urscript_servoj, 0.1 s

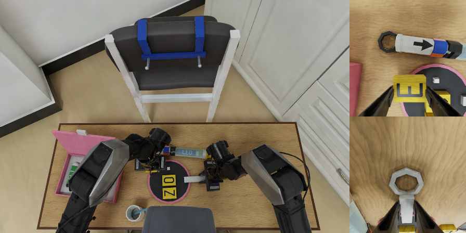R joints 27 133 -67 -4 16 112, 322 -83 313, -2 45 -89, -100 -7 -1, 22. L joints -33 137 -96 34 10 -35, 355 110 347, 0 0 -100, 7 -100 0, 51. Camera 160 -1 1276, 41 3 -91, 2 -100 -2
servoj([0.4679, 2.3256, -1.1735, -0.0623, 0.2796, 1.9558]) # right
rq_move(195) # right
servoj([-0.5838, 2.3869, -1.6687, 0.5874, 0.1685, -0.6086]) # left
rq_move(116) # left

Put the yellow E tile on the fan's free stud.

servoj([0.4622, 2.3371, -1.1734, -0.0615, 0.2675, 1.9534]) # right
rq_move(231) # right
servoj([-0.6331, 2.4456, -1.7582, 0.6359, 0.1774, -0.6412]) # left
rq_move(157) # left
